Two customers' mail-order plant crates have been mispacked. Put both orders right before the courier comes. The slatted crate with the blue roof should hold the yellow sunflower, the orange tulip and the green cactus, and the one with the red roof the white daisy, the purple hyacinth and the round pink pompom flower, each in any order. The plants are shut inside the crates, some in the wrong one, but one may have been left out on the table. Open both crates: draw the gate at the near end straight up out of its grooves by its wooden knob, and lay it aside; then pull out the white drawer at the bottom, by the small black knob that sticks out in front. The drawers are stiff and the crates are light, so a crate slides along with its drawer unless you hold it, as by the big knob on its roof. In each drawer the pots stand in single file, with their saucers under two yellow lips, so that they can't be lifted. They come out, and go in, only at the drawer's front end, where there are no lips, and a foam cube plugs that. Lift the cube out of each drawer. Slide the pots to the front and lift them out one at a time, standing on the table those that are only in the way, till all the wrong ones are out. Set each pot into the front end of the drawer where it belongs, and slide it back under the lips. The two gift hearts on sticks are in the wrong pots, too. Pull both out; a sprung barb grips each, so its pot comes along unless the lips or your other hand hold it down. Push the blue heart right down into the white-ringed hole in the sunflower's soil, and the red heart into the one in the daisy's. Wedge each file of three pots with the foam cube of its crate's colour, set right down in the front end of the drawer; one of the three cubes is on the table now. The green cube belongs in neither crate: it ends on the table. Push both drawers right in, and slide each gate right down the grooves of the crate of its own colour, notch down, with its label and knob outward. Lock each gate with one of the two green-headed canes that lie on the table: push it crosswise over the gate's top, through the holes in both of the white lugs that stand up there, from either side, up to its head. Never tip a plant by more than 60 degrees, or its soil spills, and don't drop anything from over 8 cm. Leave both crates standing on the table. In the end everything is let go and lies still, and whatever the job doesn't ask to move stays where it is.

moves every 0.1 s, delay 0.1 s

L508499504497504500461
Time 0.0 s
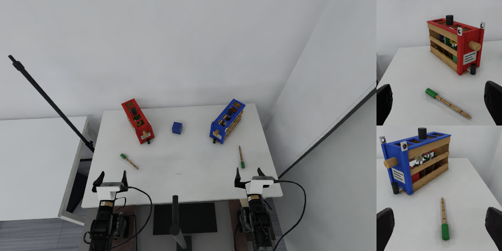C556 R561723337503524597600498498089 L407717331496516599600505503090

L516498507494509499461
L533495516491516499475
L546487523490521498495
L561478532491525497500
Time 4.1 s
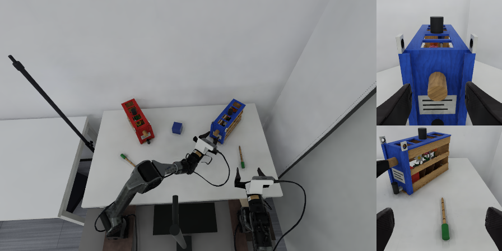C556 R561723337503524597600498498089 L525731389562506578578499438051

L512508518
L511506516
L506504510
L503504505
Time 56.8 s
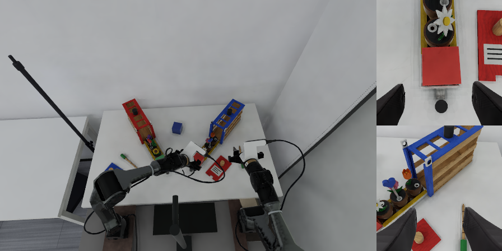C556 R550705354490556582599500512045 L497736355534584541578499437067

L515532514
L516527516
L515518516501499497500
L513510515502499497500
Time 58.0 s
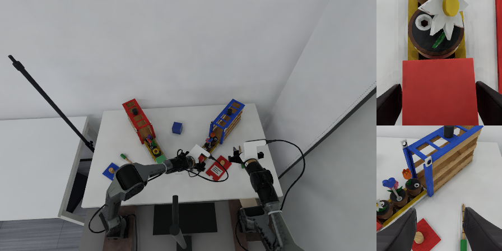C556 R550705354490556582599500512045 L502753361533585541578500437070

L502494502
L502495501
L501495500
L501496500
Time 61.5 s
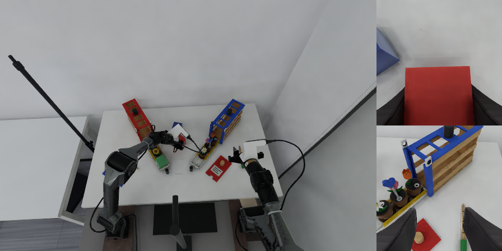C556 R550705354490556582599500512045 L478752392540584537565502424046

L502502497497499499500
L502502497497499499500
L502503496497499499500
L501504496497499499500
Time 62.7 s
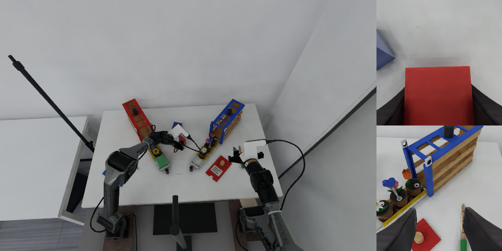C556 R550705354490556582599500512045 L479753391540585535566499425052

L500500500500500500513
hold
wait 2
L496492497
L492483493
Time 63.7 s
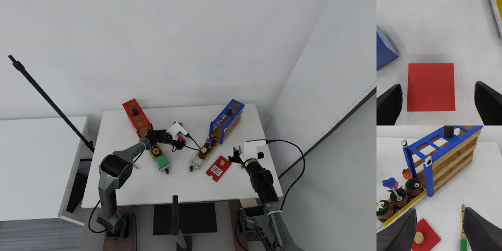C556 R550705354490556582599500512045 L479742387541584536568498426070

L541464450499493501500
L543473452500491501500
L539485460502491500500
L536494466503493500500
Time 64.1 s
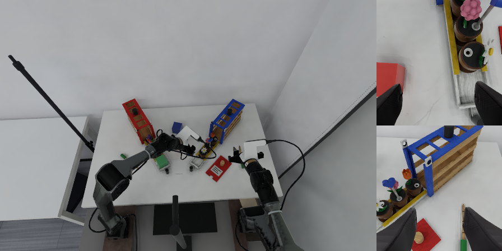C556 R550705354490556582599500512045 L493730371538585537573497432070

L527498476504495500500
L520499484505497500500
L511501494504499500500
L505502500504501501500
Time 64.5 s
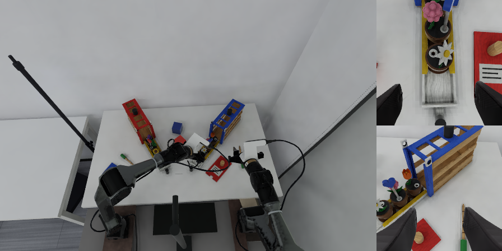C556 R550705354490556582599500512045 L502729361536584540578496438070

L502502503504502501500
L502502504504503502500
L502502503504503502500
L502502503504503502500
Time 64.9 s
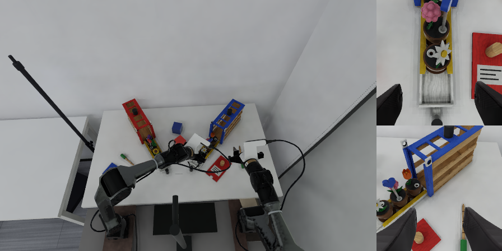C556 R550705354490556582599500512045 L502729361536584541579496439070

L502502503503502501500
L501501502
hold
hold
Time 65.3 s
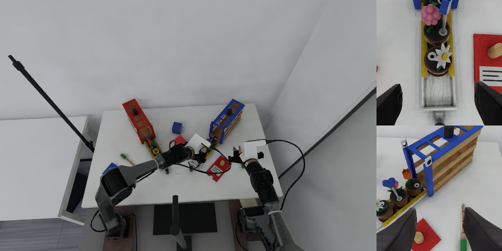C556 R550705354490556582599500512045 L502729362536583542578499437070

hold
hold
L502508503500500500496
L505514507
L509524513
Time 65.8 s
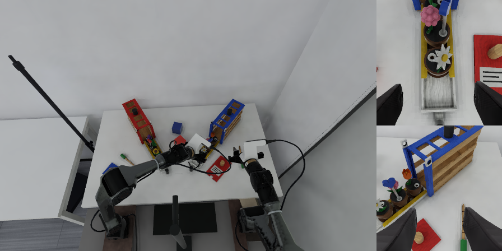C556 R550705354490556582599500512045 L503730362536583543578499437068

L512530517
L514530520
L515526521
L513519519
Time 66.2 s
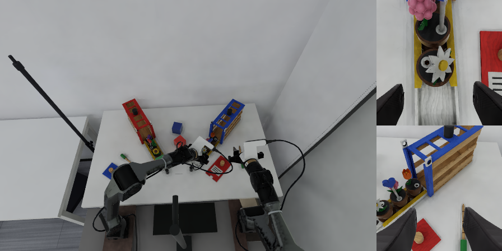C556 R550705354490556582599500512045 L507742366535584541577500436067

L510513517
L508507515
L507504513
L505498510
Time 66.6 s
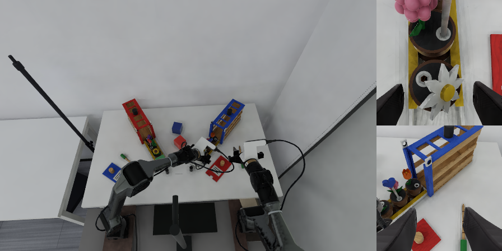C556 R550705354490556582599500512045 L510750370534585541577500436067

L503494508
L501490506
L501489506
L501489506
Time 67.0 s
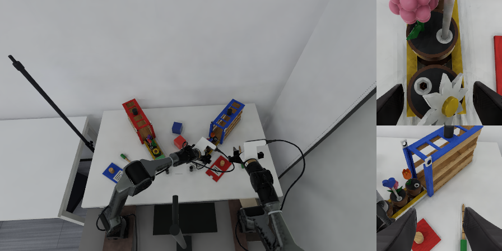C556 R550705354490556582599500512045 L510752370534585541577500436067

L501489506
L500491504
L500493502
L500494501
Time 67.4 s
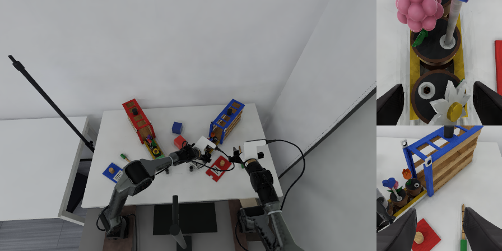C556 R550705354490556582599500512045 L510750372535584542577499437067

L501495500
L500497500
hold
hold
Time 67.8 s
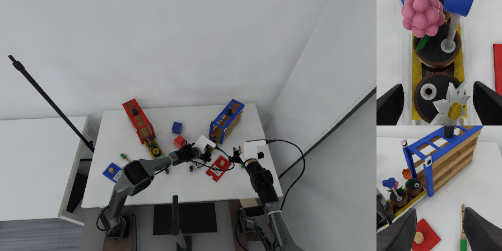C556 R550705354490556582599500512045 L511749372536583542577499437067

hold
hold
L500501499500500500475
L500501500500500500475
L500501500500500500488
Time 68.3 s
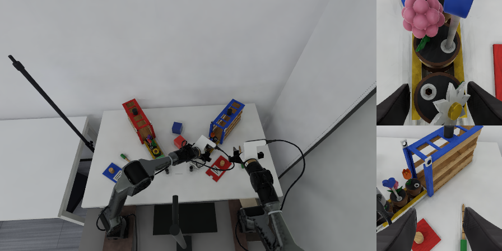C556 R550705354490556582599500512045 L511749372536583542577499437050

hold
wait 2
L495501493
L491502486
L485502479
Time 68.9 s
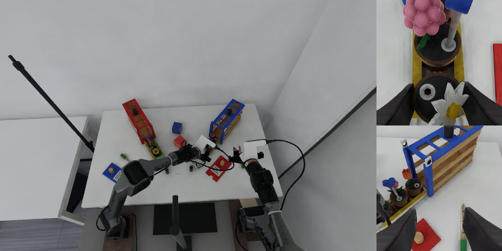C556 R550705354490556582599500512045 L510749371536583543578499437045

L482503475
L485503477
L488503481
L494502488
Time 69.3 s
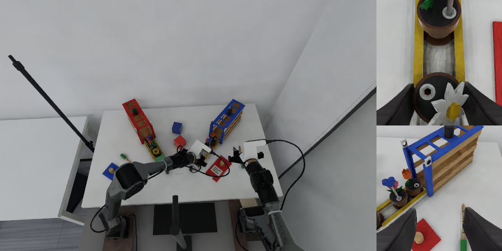C556 R550705354490556582599500512045 L504749365535583543578499438045

L498502493
L500503496
L501504496
L501504496
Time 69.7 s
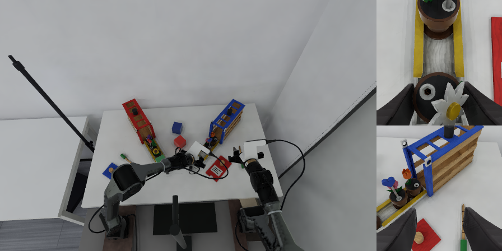C556 R550705354490556582599500512045 L503748363536583543579499438045

L501504496
L500504497
L500503498
L500503499
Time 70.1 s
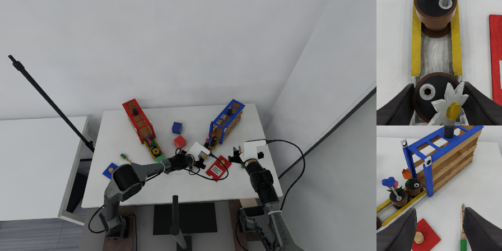C556 R550705354490556582599500512045 L503749363536583543578499437045

hold
hold
L500492500500500499500
L500482500501500497500
L494468501503499495500
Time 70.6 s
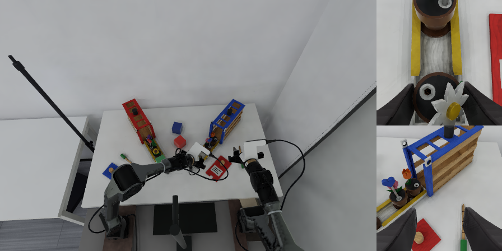C556 R550705354490556582599500512045 L503748363536583543577499437045

L487457502504498494500
L465455501503494496500
L446457500501492499500
L429463496500489501500
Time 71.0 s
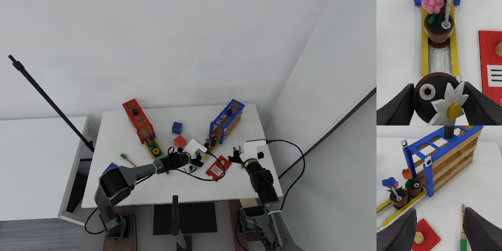C556 R550705354490556582599500512045 L498735362540578548578498438045

L423467492499489501500
L421475489499488501500
L420482488498487502500
L418491494498485502500
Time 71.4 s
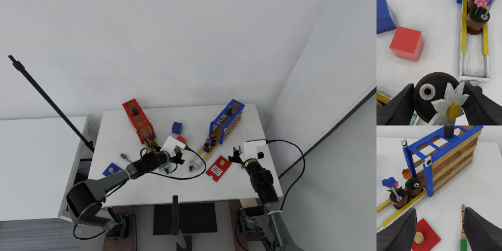C556 R550705354490556582599500512045 L473722358534577554585498448045

L416498500497482502500
L417503511496480502500
L419506518496478502500
L422508526497478502500
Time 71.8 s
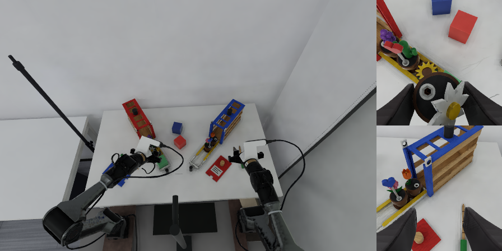C556 R550705354490556582599500512045 L445717357522577560594499467045

L423509532497477501500
L424509534497477500500
L425508537498478500500
L430509546500481499500
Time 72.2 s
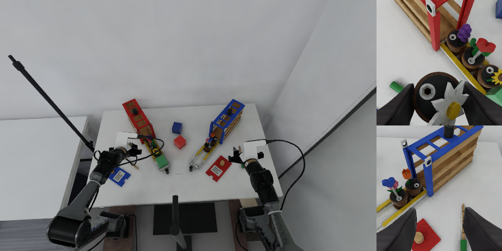C556 R550705354490556582599500512045 L418718364504578562600500493045

L434511554501483499500
L448520566501488499500
L460527573501491499500
L476535575502496498500
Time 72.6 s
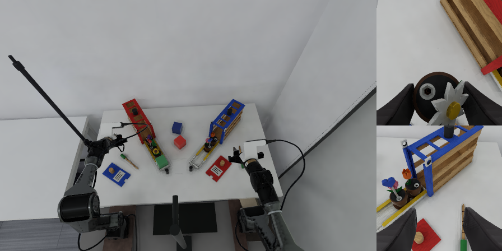C556 R550705354490556582599500512045 L397722379492579561599501511045

L486540573502498498500
L492538559
L493534547501498498500
L495527531500498498500
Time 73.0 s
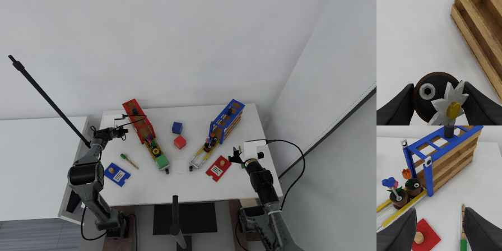C556 R550705354490556582599500512045 L392736399492580560599501512045

L497523521500498498500
L498520513499498498500
L499519510498498498500
L500514508
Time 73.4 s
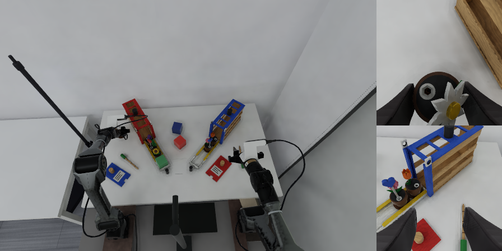C556 R550705354490556582599500512045 L391746403492582556599501512045

L500510507500499498500
L499507507500499499500
L499505507
L499502507
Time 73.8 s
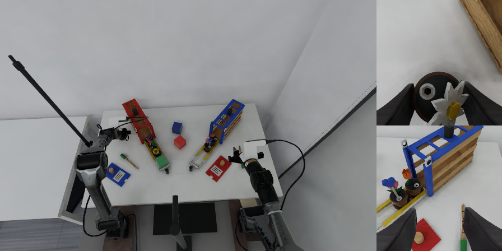C556 R550705354490556582599500512045 L391751403493584554599501512045

L499500506
L499499505
L500500504
L499500504
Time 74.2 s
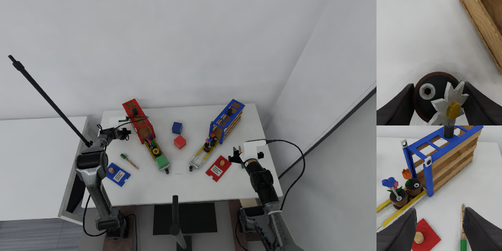C556 R550705354490556582599500512045 L391751404493584554599500513045

L499500504
L500500504
L500500502
hold
hold
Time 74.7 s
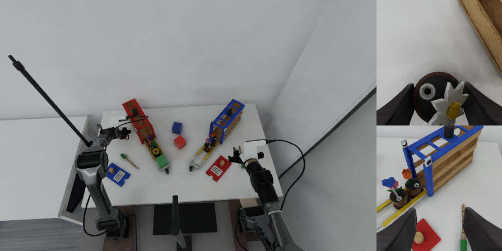C556 R550705354490556582599500512045 L391751405493583555599500513045

hold
L500500500500499499521
L500500500500500499521
L500499500500500500512
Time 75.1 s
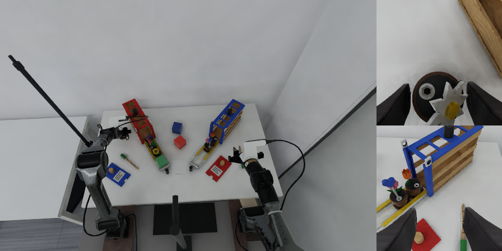C556 R550705354490556582599500512045 L391751405493583555599499514059

hold
hold
hold
L498491494
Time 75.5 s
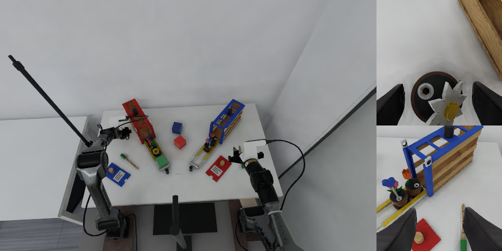C556 R550705354490556582599500512045 L391752405493583555599499514065

L498483489
L500469479
L502461469
L503458458
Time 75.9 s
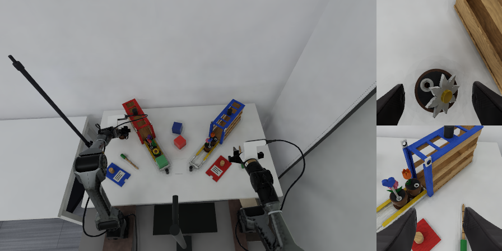C556 R550705354490556582599500512045 L392744402493582556599499513065

L504459451497499500500
L506465438497499499500
L507472429496499499500
L516483424496504500500
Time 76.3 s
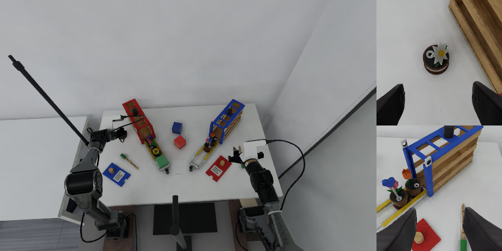C556 R550705354490556582599500512045 L394728387493581558599499513065

L526492424495508500500
L546502438495519500500
L564510452495528499500
L576514468496536498500
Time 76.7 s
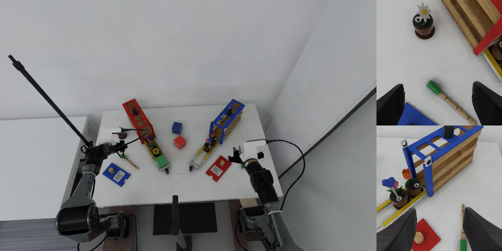C556 R550705354490556582599500512045 L404720366499581559600500502065

L582516476496539498500
L584514482497541498500
L585512484498541498500
L585510490498538498500
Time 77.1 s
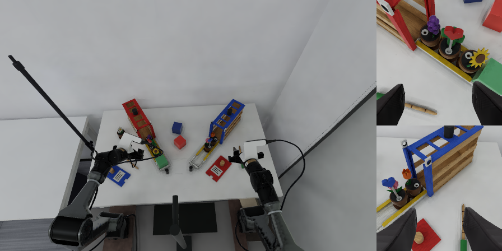C556 R550705354490556582599500512045 L430719360525579555591500458065

L586508497498536498500
L585507507498531497500
L584508513498528497500
L582514519497523498500
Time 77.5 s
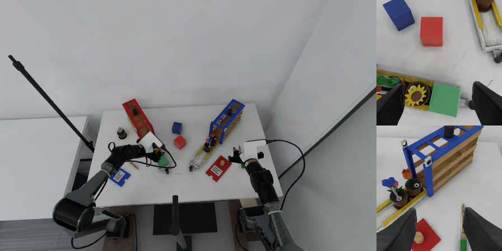C556 R550705354490556582599500512045 L458718363546577544567502426065

L581518523497520498500
L579523521496517498500
L577526518497516498500
L568527511497514498500
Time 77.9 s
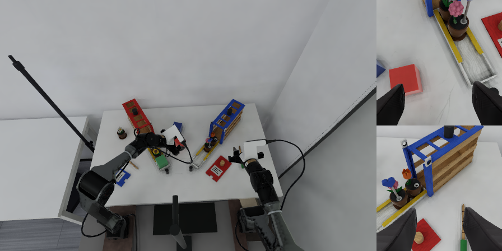C556 R550705354490556582599500512045 L483722373555577533548503412065

L559525505497512498500
L543519500497509498500
L532513497497506498500
L519506495496504498500
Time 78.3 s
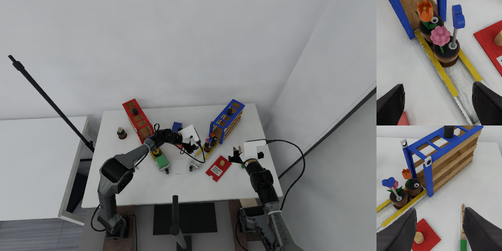C556 R550705354490556582599500512045 L500731378559577526537504407065

L512501494496502498500
L507499493496501498500
L505499492496501498500
L505500491496501498500
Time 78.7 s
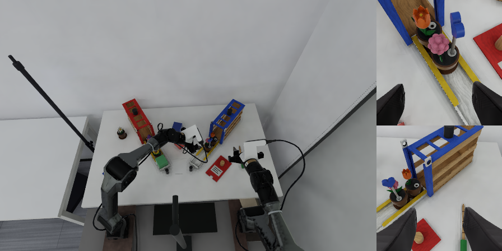C556 R550705354490556582599500512045 L503732379559576525535504406065

L505500491496501498500
L504500492497501498500
L502500494
L501500497
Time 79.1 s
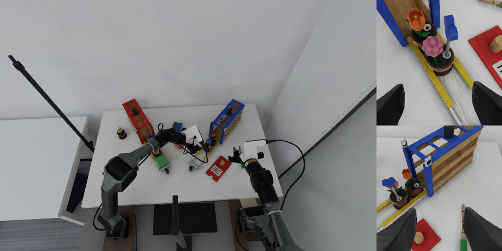C556 R550705354490556582599500512045 L504731377561576523535501406065

L499501498
L499501498
hold
hold
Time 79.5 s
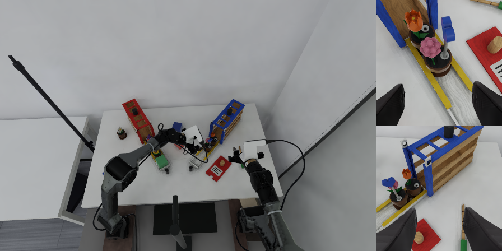C556 R550705354490556582599500512045 L504731377561576523534500406065

hold
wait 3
L505504502
L510510504
L519520508
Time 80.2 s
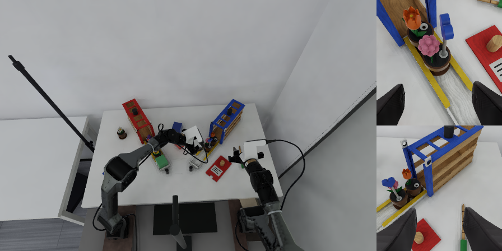C556 R550705354490556582599500512045 L504732376561576522534500406065

L525528512
L528530514
L527528514
L523521513
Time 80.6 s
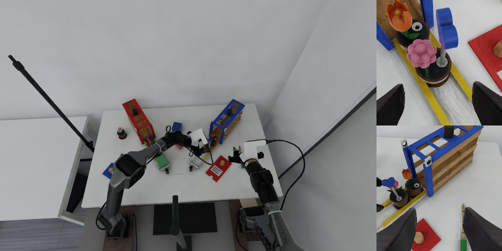C556 R550705354490556582599500512045 L511742378560577521534499406065

L519515512
L515509510
L513506510
L509501508
